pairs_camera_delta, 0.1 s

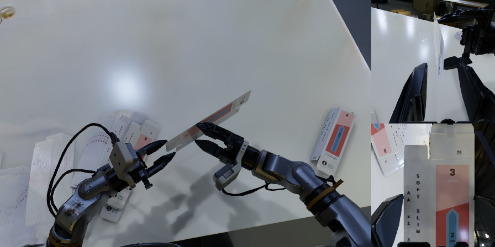R 34 26 566, -88 -42 24, 0 -51 -86, 74. L -41 56 538, 83 -48 29, 56 70 -44, 29. Camera 653, 0 -41 -91

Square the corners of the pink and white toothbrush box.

R: position x=+0 y=+0 z=+0 rotation rx=+0.0 ry=+0.0 rz=+0.1 grip=-3 | L: position x=+3 y=-2 z=+6 rotation rx=-0.6 ry=-0.1 rz=+0.0 grip=-13
